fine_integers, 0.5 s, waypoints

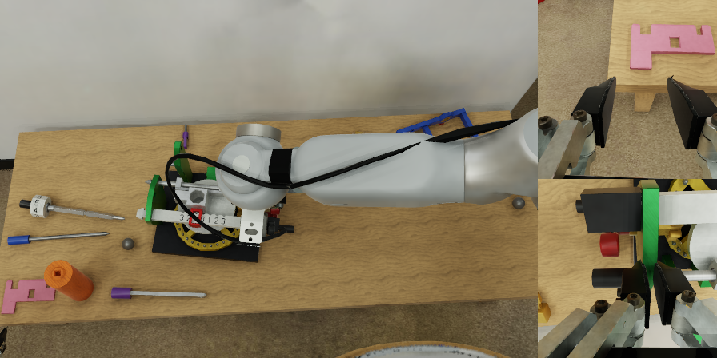R 481 44 335, 26 -2 -97, 17 99 2, 10. L 285 524 268, 77 -2 -64, -2 -100 0, 44. Camera 129 45 1214, 41 -3 -91, -6 -100 0
48083,4364,33457,2441,28684,19,1041,28494,52358,26831,28310,-268,13330,4375

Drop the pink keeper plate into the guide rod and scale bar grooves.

47362,2215,33573,2960,28605,-93,0,28501,52369,26835,28303,-283,13342,4278
